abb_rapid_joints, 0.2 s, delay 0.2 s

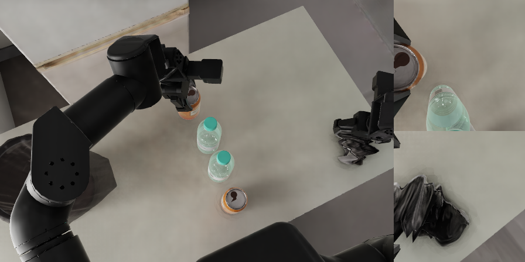R joints 90 -78 -62 -111 -144 35 -52, 235 -468 67, 0 0 -100, -59 -81 0, 106. L joints 77 174 59 -70 48 16 -57, 483 -66 164, -15 -25 -96, -87 49 0, 57. Camera 157 42 1050, 25 -10 -96, -37 -93 0
T_ROB_R: MoveAbsJ [90.3,-77.7,-62.2,-111.2,-143.9,35.2,-51.7], vmax, fine, tool0;
T_ROB_R: g_MoveTo 106.0;
T_ROB_L: MoveAbsJ [77.4,174.0,58.6,-69.6,47.6,16.4,-57.4], vmax, fine, tool0;
T_ROB_L: g_MoveTo 57.2;

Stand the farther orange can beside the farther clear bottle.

T_ROB_R: g_MoveTo 106.2;
T_ROB_L: MoveAbsJ [79.3,175.4,59.5,-68.1,47.3,16.0,-57.2], vmax, fine, tool0;
T_ROB_L: g_MoveTo 52.5;
